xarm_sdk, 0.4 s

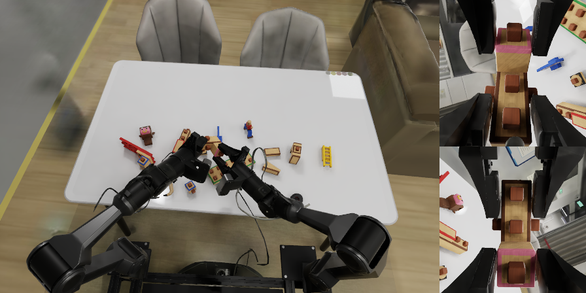R 297 40 239, 69 72 -3, 39 -34 86, 31. L 307 100 257, 76 -42 -49, -38 33 -87, 31. Camera -101 13 960, 51 4 -86, 7 -100 0
right.set_servo_cartesian([297.5, 40.0, 238.8, 92.2, -31.0, 135.0])
right.set_gripper_position(272)
left.set_servo_cartesian([307.4, 99.7, 257.1, -119.6, 5.3, -121.7])
left.set_gripper_position(276)

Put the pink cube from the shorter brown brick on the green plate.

right.set_servo_cartesian([285.1, 39.0, 248.2, 90.6, -30.9, 139.5])
right.set_gripper_position(0)
left.set_servo_cartesian([323.4, 131.9, 243.0, -122.9, 8.1, -117.4])
left.set_gripper_position(0)
